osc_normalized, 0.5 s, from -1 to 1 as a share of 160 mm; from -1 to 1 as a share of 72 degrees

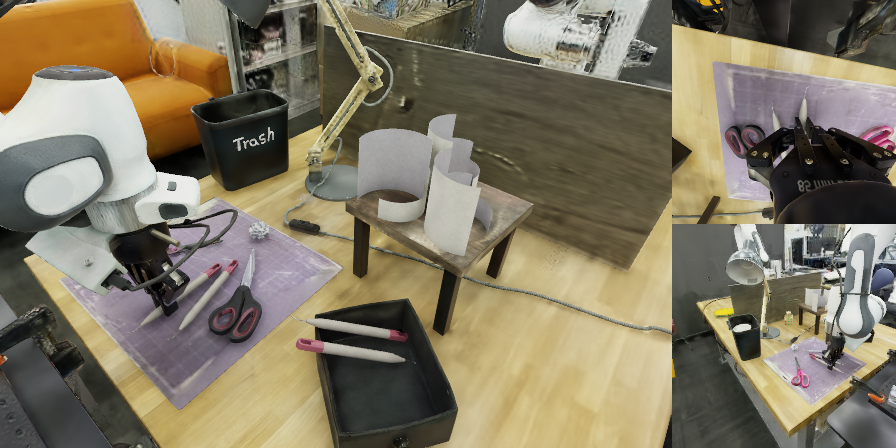R 339 85 18, -1 0 -100, -12 99 0, 12. Camera 190 -381 486, 61 51 -61, 64 -77 -1

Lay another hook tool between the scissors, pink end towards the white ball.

[0.001, -0.002, -0.008, 0.001, -0.001, -0.003, 0.94]
